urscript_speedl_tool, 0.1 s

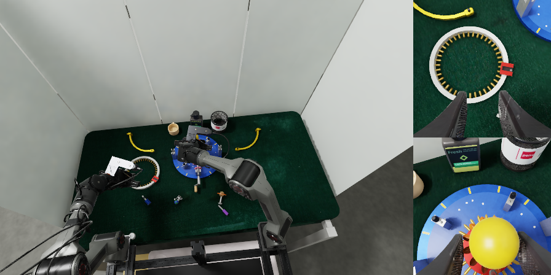R -64 906 541, 11 76 64, 98 1 -18, 48. L -332 869 366, 16 82 55, 95 1 -30, 29. Camera 1051, -1 85 53, 100 1 0

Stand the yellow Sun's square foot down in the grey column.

speedl(in_tool([-0.013, -0.001, 0.016, 0.00, 0.00, 0.00]), a=5) # right
rq_move(160) # right
speedl(in_tool([0.000, 0.000, 0.000, 0.00, 0.00, 0.00]), a=5) # left
rq_move(179) # left
